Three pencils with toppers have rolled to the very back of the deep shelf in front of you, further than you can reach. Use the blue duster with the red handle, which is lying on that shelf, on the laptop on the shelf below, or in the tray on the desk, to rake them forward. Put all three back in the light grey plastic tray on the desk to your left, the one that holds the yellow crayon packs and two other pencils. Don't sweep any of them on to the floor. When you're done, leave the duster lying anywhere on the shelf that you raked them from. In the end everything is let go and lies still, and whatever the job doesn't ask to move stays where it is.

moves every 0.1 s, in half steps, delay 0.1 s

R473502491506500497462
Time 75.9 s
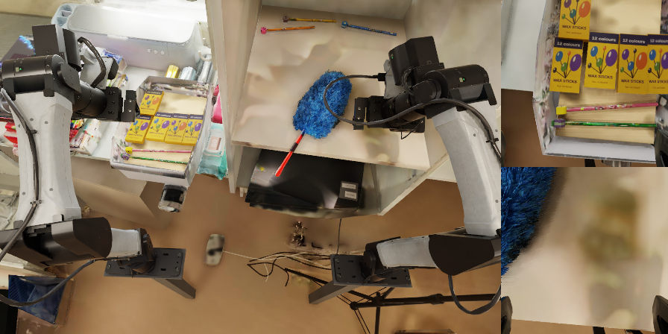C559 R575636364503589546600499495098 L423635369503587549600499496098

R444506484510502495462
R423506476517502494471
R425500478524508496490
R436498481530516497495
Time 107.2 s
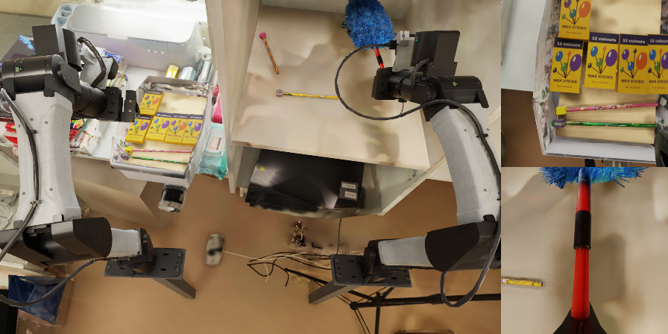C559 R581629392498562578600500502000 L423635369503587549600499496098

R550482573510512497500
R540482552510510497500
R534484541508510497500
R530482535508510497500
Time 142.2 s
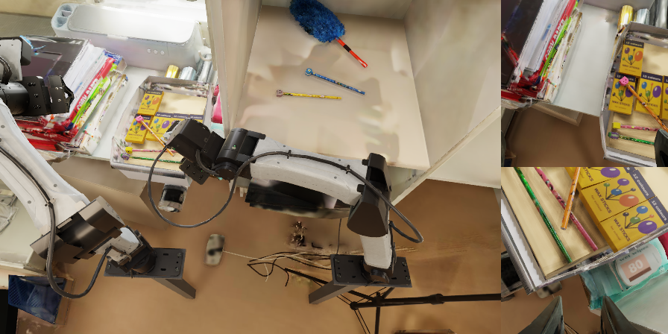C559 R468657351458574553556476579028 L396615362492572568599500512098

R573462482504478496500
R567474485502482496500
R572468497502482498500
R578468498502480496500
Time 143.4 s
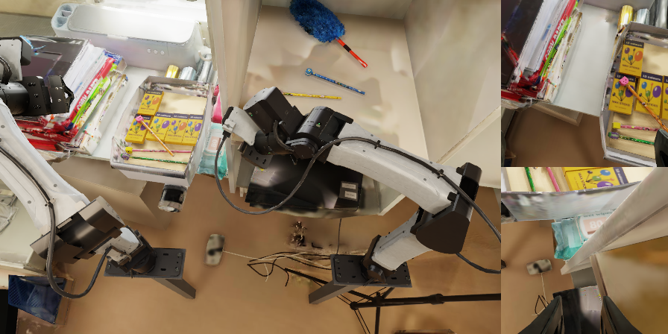C559 R499647355451576544540474588028 L396615362492572568599500512098

R570488513494488501500
R559492508494488499500
R564492513492490501500
R562490518492490503500
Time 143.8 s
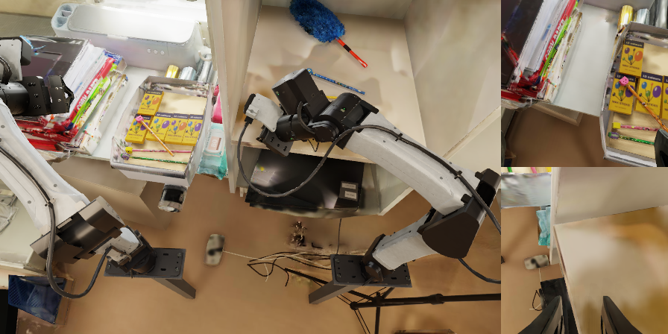C559 R509645362451576542539477589028 L396615362492572568599500512098

R551490509492490503500
R556484516494492505500
R556480518495490507500
R544476514495490509500
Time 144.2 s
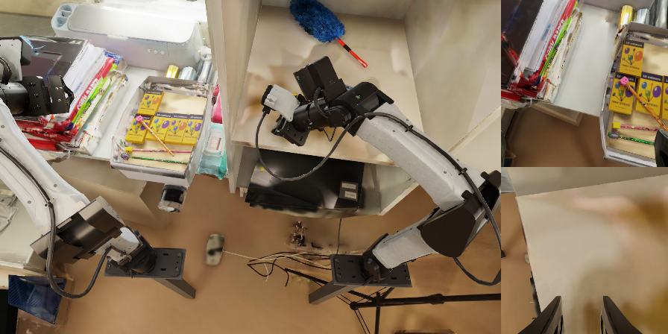C559 R519646368451578538540481590028 L396615362492572568599500512098

R549474523497492510500
R547478525495492511500
R536486518495490509500
R541490526493492509500
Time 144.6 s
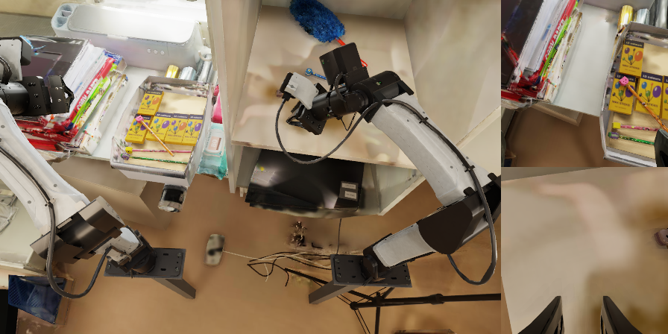C559 R529644375448576539542483589028 L396615362492572568599500512098

R543494528491492509500
R534492521493492509500
R541494526493494511500
R543494526493492513500
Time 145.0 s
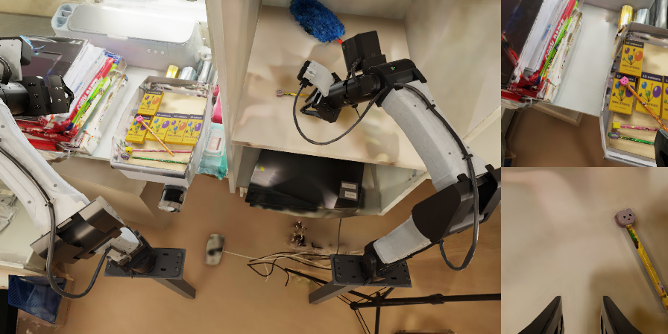C559 R538643383447576538544487589028 L396615362492572568599500512098

R532492519493492513500
R541494524495494513500
R541494526495492513500
R532492521495492513500
